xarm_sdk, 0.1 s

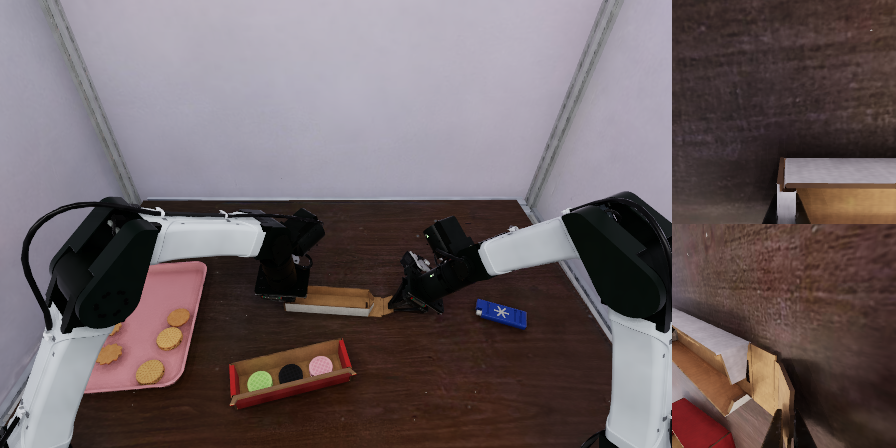R 346 -126 19, 12 66 -74, 1 -74 -67, 7. L 369 102 20, 28 -1 -96, -7 -100 -1, 8. Camera -161 -2 665, 77 0 -64, 0 -100 0
right.set_servo_cartesian([346.4, -125.5, 19.0, -137.9, -5.3, -4.3])
right.set_gripper_position(61)
left.set_servo_cartesian([368.7, 101.7, 19.5, -179.4, -16.3, -4.4])
left.set_gripper_position(72)

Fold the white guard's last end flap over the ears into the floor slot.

right.set_servo_cartesian([348.4, -126.3, 20.2, -137.9, -6.0, -4.5])
right.set_gripper_position(49)
left.set_servo_cartesian([366.6, 103.6, 19.5, -178.9, -15.6, -4.5])
left.set_gripper_position(0)
